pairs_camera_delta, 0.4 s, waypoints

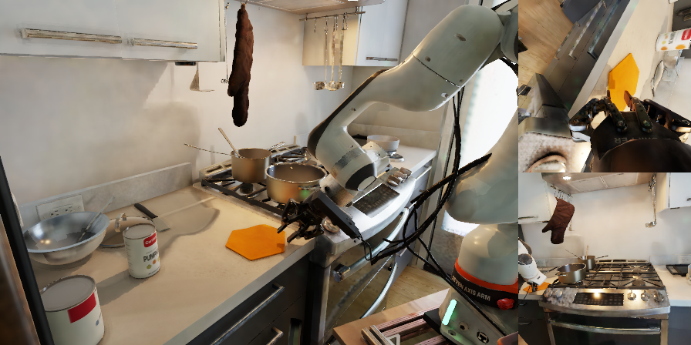R 77 178 865, -68 67 28, -72 -67 -15, 37. Camera 481, 1 -95 -33

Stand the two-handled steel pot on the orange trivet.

position x=+16 y=-71 z=-18 rotation rx=+5.5 ry=-7.8 rz=-11.5 grip=-1
